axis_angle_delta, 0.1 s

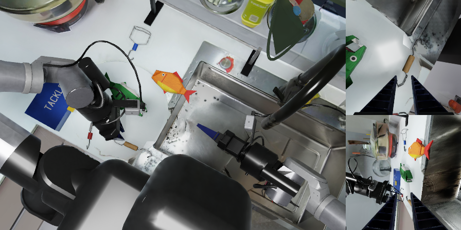R 281 12 303, 20 94 -28, 9 -30 -95, 28. L 150 222 249, -14 -46 -88, -77 -51 39, 30. Camera 116 23 1203, 17 9 -98, 47 -88 0

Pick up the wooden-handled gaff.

right position: 0.0 0.0 0.0; rotation: -0.77 0.30 -0.56 0.1; gripper: 2.8
left position: -0.4 -0.8 0.0; rotation: -0.30 -0.39 -0.87 16.2
